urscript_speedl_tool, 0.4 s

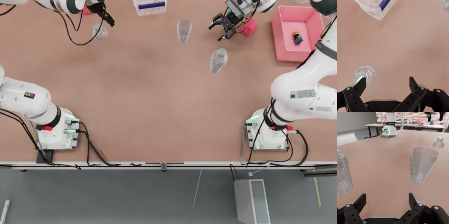R 268 957 800, -76 47 -44, -51 -2 86, 89. L -304 849 794, 16 97 19, 72 2 -70, 89. Camera 1035, 1 94 33, 100 -1 0

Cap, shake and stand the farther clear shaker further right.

speedl(in_tool([0.026, 0.093, 0.025, -0.06, 0.09, 0.03]), a=5) # right
rq_move(0) # right
speedl(in_tool([-0.064, -0.123, 0.048, 0.01, 0.09, -0.11]), a=5) # left
rq_move(1) # left
